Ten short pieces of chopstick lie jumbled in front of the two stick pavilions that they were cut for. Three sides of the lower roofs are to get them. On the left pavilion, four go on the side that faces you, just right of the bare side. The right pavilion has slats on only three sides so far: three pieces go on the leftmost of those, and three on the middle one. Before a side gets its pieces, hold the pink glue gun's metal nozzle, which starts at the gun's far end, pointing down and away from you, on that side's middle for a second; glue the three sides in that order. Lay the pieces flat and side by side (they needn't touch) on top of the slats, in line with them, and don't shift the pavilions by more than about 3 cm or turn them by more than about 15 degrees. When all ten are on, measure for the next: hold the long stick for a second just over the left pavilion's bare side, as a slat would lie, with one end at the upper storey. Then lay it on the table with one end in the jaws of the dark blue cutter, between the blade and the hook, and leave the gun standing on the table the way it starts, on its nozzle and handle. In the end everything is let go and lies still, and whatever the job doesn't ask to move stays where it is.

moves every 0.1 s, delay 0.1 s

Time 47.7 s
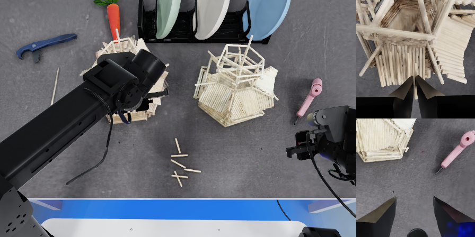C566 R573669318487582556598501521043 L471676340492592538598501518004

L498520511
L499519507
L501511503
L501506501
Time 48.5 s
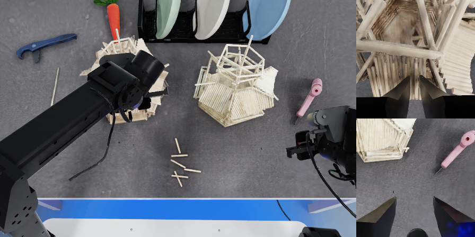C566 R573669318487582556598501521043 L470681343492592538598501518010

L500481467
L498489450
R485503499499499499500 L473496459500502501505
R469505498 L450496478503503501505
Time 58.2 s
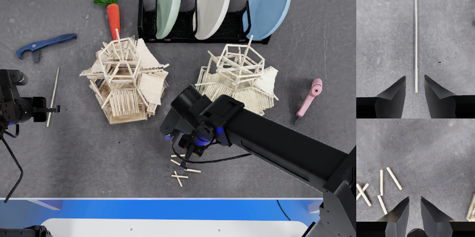C566 R508693320482598513538495592014 L408690342500587549600500500021

R486512486495456500500
R491506490496473501500
R494502493497487502500
R495499496498496503500
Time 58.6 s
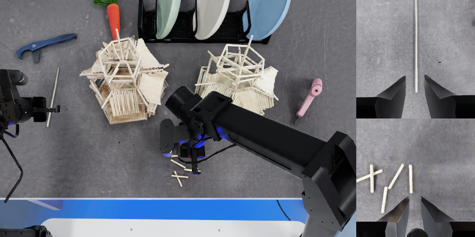C566 R506697316483598501497499600014 L408690342500587549600500500021

R495499497498498503500
R495499497498499503500
R495499497498499503500
R496500498
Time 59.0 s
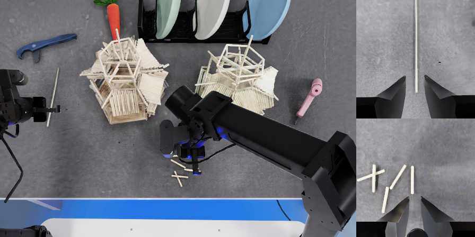C566 R506697316482598499493500600014 L408690342500587549600500500021

R498500499
hold
hold
hold
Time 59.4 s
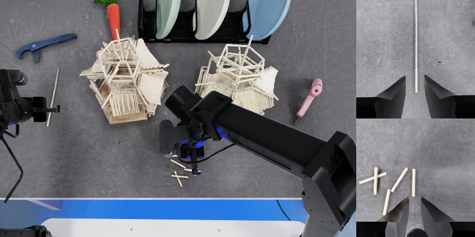C566 R505697315480598498493500600014 L408690342500587549600500500021

hold
R496510499
R492520499
R491526498
R492524498
R495519500
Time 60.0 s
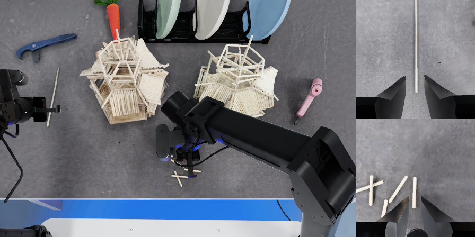C566 R502704315480598498492500600014 L408690342500587549600500500021

R498517500
R501510500
R501505500
R501502500500501500486
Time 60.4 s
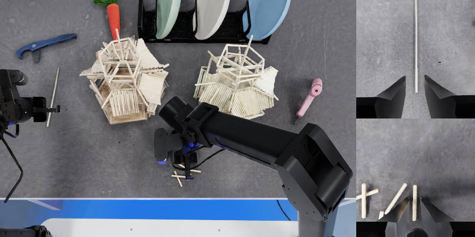C566 R501709315480598498492500600014 L408690342500587549600500500021

R501502500500501500486
R501502499
R502502498
R502502498
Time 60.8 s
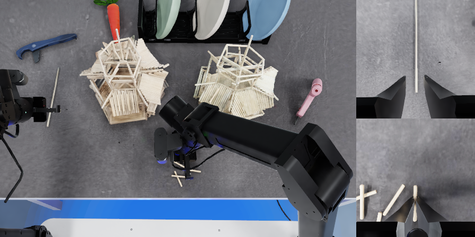C566 R501709315479598499493500600003 L408690342500587549600500500021

R502501498
R501501498
R501501499
R502487499500502499497
R503473500500504499497
R506464507503521501497
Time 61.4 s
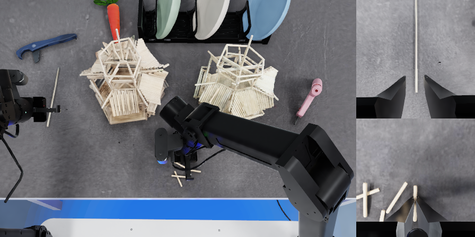C566 R502707314481598497495502600003 L408690342500587549600500500021

R508462515506537503497
R512469517507548503498
R514475518507551503498
R514477519507552504498
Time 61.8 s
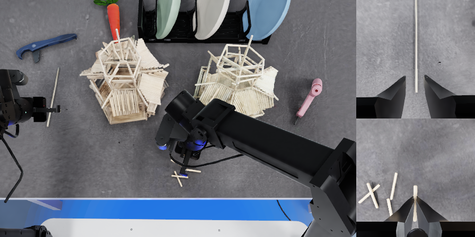C566 R506696317481598511537497593003 L408690342500587549600500500021

R513476519508552504497
R513475519508552504498
R514475518508552504498
R515473520509552504498
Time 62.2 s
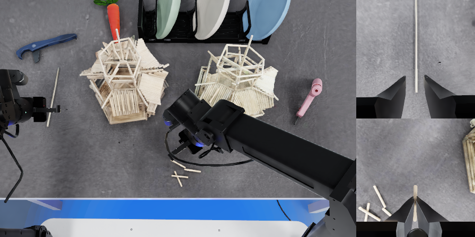C566 R511689322490596526585494553003 L408690342500587549600500500021

R516473520509552504498
R517473521509553503497
R519475521509553502497
R522477529508548502497
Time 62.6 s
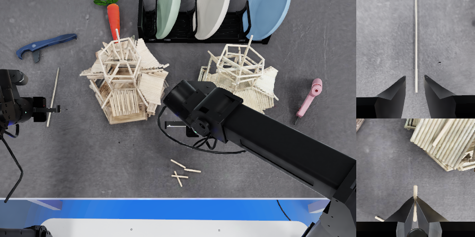C566 R516681328507594534600496491003 L408690342500587549600500500021

R525479537508544502497
R523486539506527500498
R518493536505512499497
R510495523503502499498
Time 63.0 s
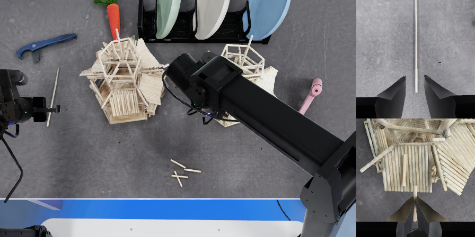C566 R523677340520592533586500448003 L408690342500587549600500500021

R504494512504500499497
R500493506504499499497
R500493506503499499498
R501493506503500499498
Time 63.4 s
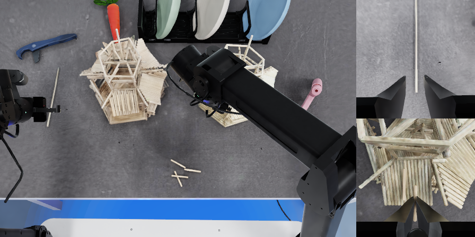C566 R524677343521592532585500447003 L408690342500587549600500500021

R501494506503500499497
R502496504503500499497
R501497503
R501497502
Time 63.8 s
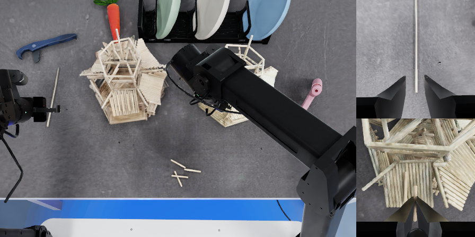C566 R525676344521592534585500447003 L408690342500587549600500500021

hold
hold
hold
R503508506
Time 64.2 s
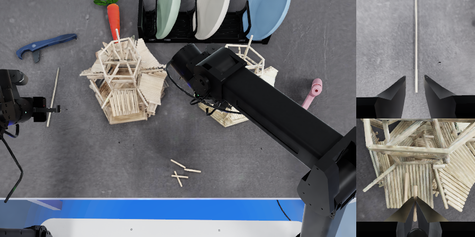C566 R525675345521591535585500448003 L408690342500587549600500500021

R506515511
R506519510
R504519506
R501512502
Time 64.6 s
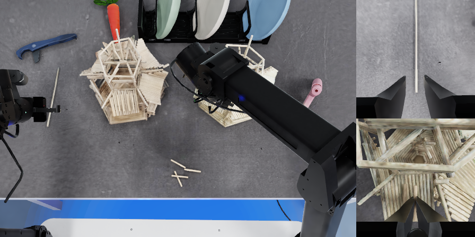C566 R527679348521591536585501447003 L408690342500587549600500500021

R499507500
R499503499499500500514
R500503499499500500506
R498493491
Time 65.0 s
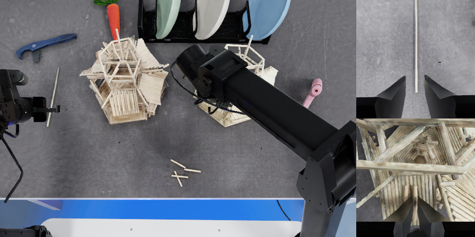C566 R527681348521591536585501448008 L408690342500587549600500500021

R495482484
R488484464498495500500
R483493450499491500505
R480509449496475498506
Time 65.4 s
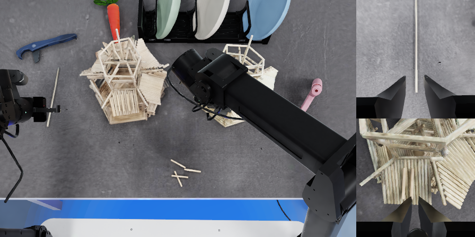C566 R524676340519591536587501452008 L408690342500587549600500500021

R478518458494462498505
R476522470493453499500
R475522475492450500500
R475522477492449500500
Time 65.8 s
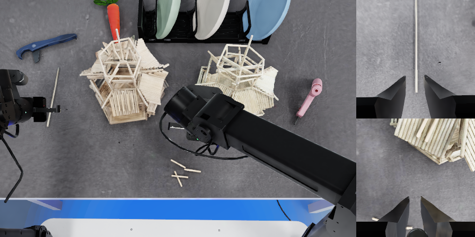C566 R517683324506594535600495496013 L408690342500587549600500500021

R475522477492448499500
R475522476493448499500
R475522475493448500500
R477521476493452500500
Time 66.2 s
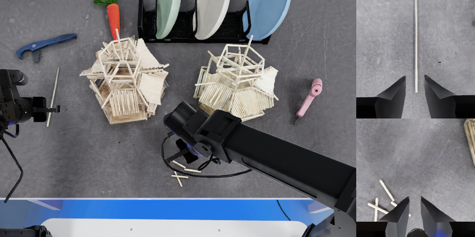C566 R510690316492596526587495549013 L408690342500587549600500500021

R479519478493456500500
R487511486495473501500
R493504492497488502500
R495500497499496502500
